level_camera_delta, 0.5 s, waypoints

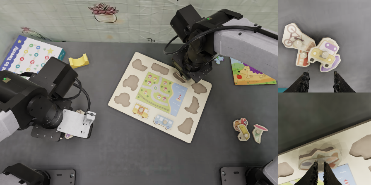R 154 589 239, -1 100 0, 65 1 -76, 10. L -208 548 73, -8 100 -5, -18 -7 -98, 31. Camera 627, 1 96 29, 100 -1 0

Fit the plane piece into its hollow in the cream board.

R492506500500500500490 L497504500502501501501
